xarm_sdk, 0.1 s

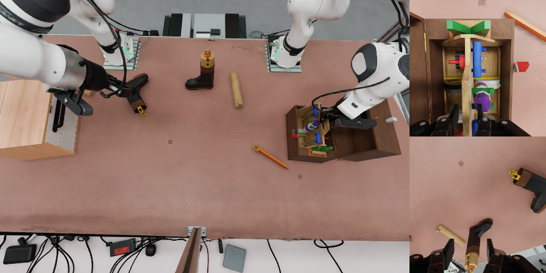R 490 -234 416, -33 32 -89, -60 -80 -6, 49. L 499 567 202, 0 -1 -100, -8 -100 1, 29. Camera 836 32 936, -32 -1 -95, -2 100 0
right.set_servo_cartesian([490.5, -233.9, 416.4, -176.2, 27.1, -35.1])
right.set_gripper_position(472)
left.set_servo_cartesian([498.5, 566.6, 201.9, 179.7, 0.2, -4.8])
left.set_gripper_position(278)

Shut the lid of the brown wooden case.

right.set_servo_cartesian([490.4, -233.9, 416.4, -176.3, 27.1, -35.2])
right.set_gripper_position(481)
left.set_servo_cartesian([498.2, 566.8, 204.4, 179.8, 0.4, -4.7])
left.set_gripper_position(274)
